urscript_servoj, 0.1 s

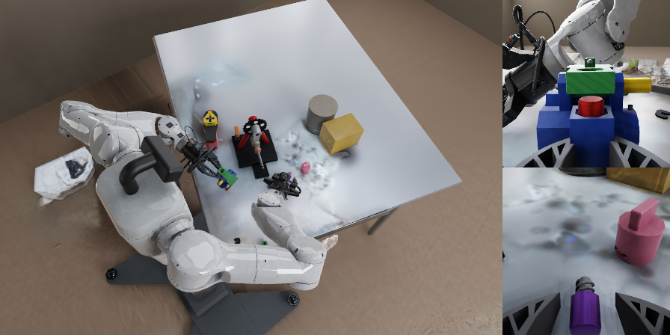R joints -18 -55 -32 -99 88 -14 -40, 493 -19 12, 77 39 -50, 45 -89 0, 40. L joints -48 25 87 -119 -38 -16 -44, 253 112 119, 26 -93 -25, -97 -26 -4, 25. Camera -6 -449 1199, 30 41 -86, 81 -59 0
servoj([-0.3088, -0.9588, -0.5600, -1.7230, 1.5283, -0.2524, -0.7046]) # right
rq_move(141) # right
servoj([-0.8302, 0.4319, 1.5110, -2.0700, -0.6672, -0.2828, -0.7634]) # left
rq_move(184) # left

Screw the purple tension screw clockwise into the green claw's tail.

servoj([-0.3090, -0.9594, -0.5586, -1.7216, 1.5287, -0.2538, -0.7010]) # right
rq_move(154) # right
rq_move(255) # left
